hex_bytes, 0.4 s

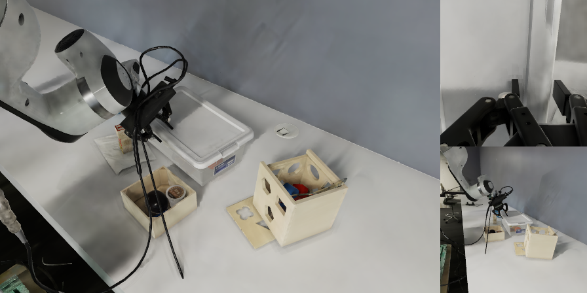R -157 543 706, 36 88 31, -65 48 -59, 42. Camera 661, 0 64 76, 100 1 0

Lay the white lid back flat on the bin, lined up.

8117C756C8017F780184A
